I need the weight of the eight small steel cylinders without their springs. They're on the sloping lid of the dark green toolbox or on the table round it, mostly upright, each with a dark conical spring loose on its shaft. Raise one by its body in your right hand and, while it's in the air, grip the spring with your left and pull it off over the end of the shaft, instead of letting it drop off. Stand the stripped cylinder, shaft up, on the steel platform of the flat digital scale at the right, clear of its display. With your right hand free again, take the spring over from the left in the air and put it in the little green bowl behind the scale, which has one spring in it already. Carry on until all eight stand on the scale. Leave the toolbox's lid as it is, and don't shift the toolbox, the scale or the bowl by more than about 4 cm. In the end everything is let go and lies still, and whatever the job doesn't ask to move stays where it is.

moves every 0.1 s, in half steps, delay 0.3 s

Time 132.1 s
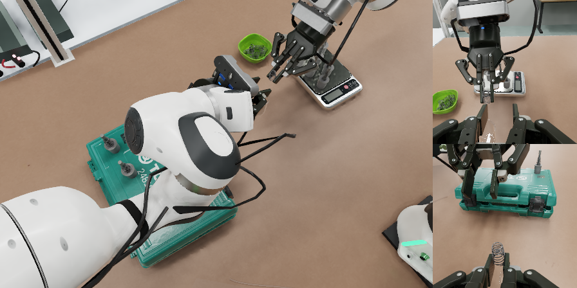C564 R533660376443564449433499574017e628547335 L521645356573547550556500417037e429577227

R502524566517484480490 L441494463500498500500
R500524567520484481490 L441494463
R500524570520484483490 L441494463
R501522569520484483490 L441494463
R501522569520484483490 L439494464
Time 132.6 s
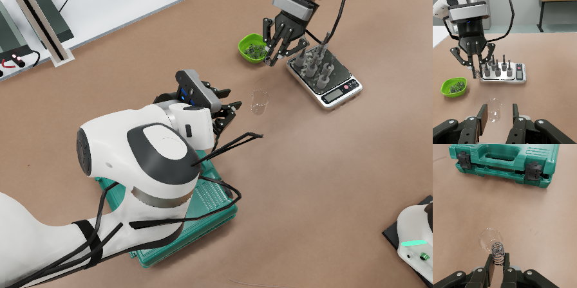C564 R533667394462581455423499563017e622554344 L505644347572547551557500418037e409570226

R501524569520484483490 L443492464
R501524569521486485490 L442492465
R501522572521486485490 L442492465
R501522572524484486490 L442494465
R499528568524484486490 L442492465
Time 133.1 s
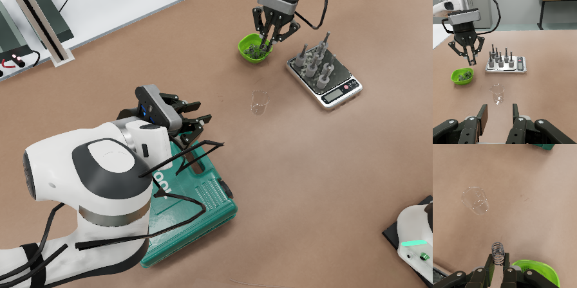C564 R533672412480593468414499551017e614562349 L489643338572547551557500418037e391567222

R501534564523486488490 L443492466500498500500
R501544551520488490490 L442490465
R501550538516490492490 L443492464
R500542518509494495514 L442492465
R500530509502500499509 L442492465
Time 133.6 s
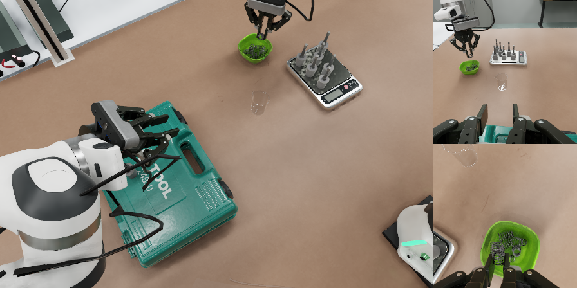C564 R533680428494599486408500538017e607568353 L473642330572547551558500419037e375565214

R505512504500500500509 L442490465
R502504504 L442490465
R501482502 L442490465
R501466502 L445492467
R502470499 L469492478
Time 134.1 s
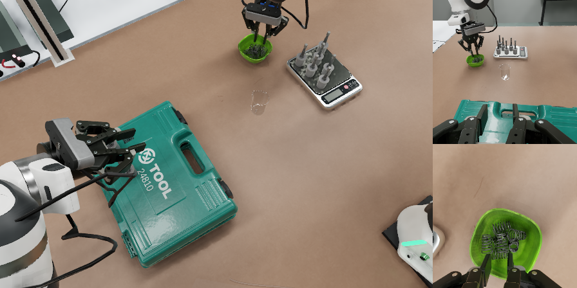C564 R533687430496599489407500536026e605572354 L457641321572547551558500419037e364562204

R498470492493506504525 L485494488
R495470489489508505525 L492494493500498500500
R495462491488508504522 L485496492
R495468491492506502513 L487494491
R495480494493506504500 L492494493
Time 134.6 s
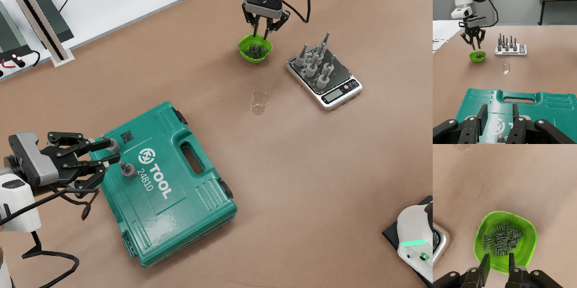C564 R532679429493599486408499539039e606570353 L449641316572547551559500419037e358559195

R498484496495504503500 L495494496
R501484497494502501500 L495496496
R498486496496502500500 L494496496
R499494498 L491494496
R500500500 L490494494
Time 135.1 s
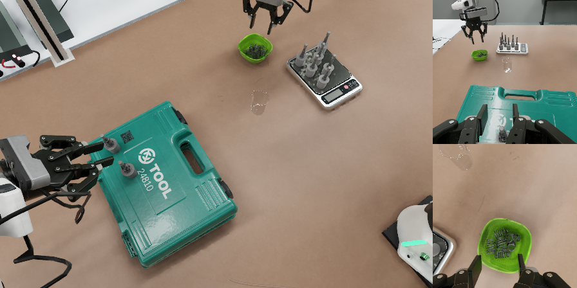C564 R531674428491598481410500543052e607569353 L446640315571547552559499419037e357559193

L489496492
L495496496
L499496498
L503494501
L502496499
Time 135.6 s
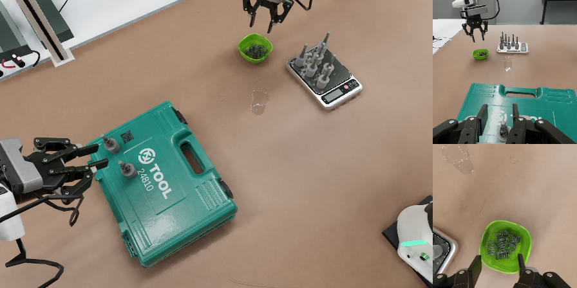C564 R531672428490597480410500544052e607569353 L444640314571547552559499419037e356558191

L502496499
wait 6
R479502486498500505500e499498498
R429504449493502517500e496496497
R366504395484506531500e494492492
R321494347477512539500e492488488
R305478312471518544500e490484485
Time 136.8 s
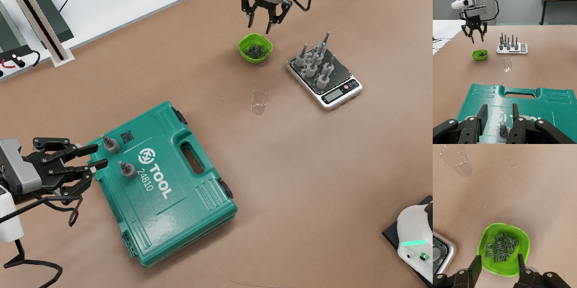C564 R525672423485596477410496544052e606569353 L444640313571547552559500419037e356558191

R311460287465524542500e493480481
R340452278462528535500e494476480
R373446282460530527500e496476479
R412454296462532517500e496476479
R447464321465530507500e499478480
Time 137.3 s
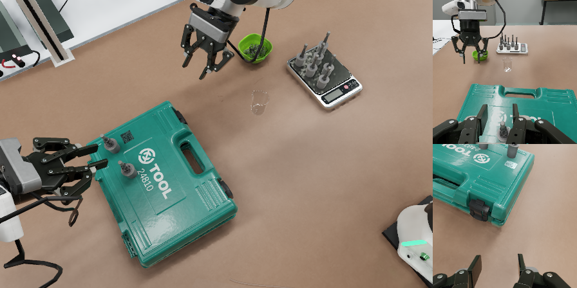C564 R479666378450577459423482561052e603567350 L444640313571547552559500419037e356558191

R477478353473524500500e501480484
R496488394480518497500e501486488
R507498443489512496500e504490494
R508502485e503494496
R506504504
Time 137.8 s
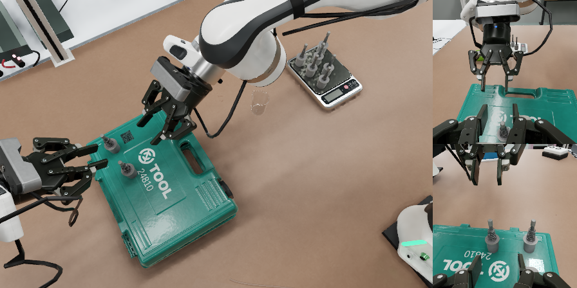C564 R459655327432556453443500582052e602562346 L444640313571547552559500419037e356558191

R505504502
R504504500
R503504501
R503504501
R503504501
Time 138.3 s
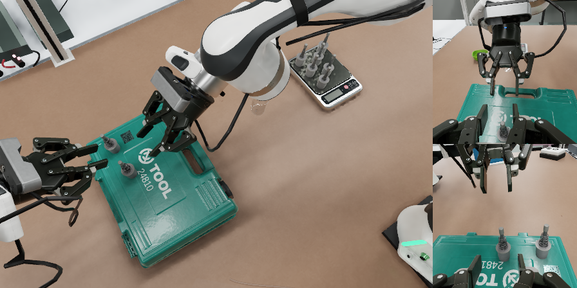C564 R460655325431556453445501583052e602561345 L444640313571547552559500419037e356558191

hold
hold
hold
R487520491
R473538482
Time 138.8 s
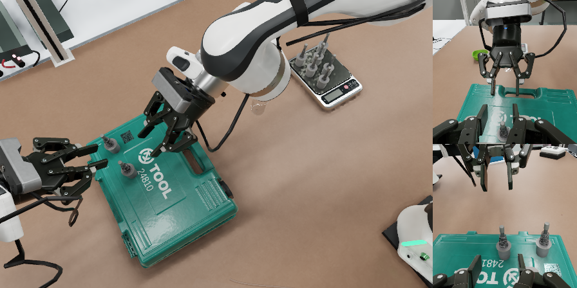C564 R460655325431556454445501583052e600562345 L444640313571547552559500419037e356558191

R460552475
R460554478
R464546482
R467542483
R474530489
R482522491
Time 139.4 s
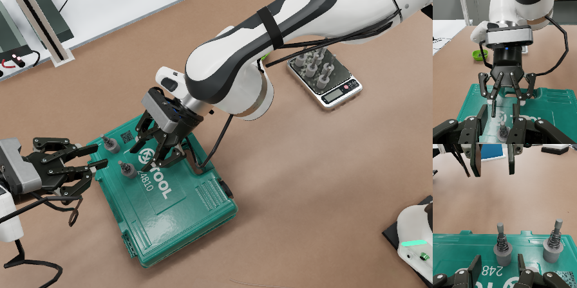C564 R453667319432556454445501583052e593569347 L444640313571547552559500419037e356558191

R489512496500498500460
R492510497500498500460
R495506498500500500460
R497502499500500500461
R498494501500500500471
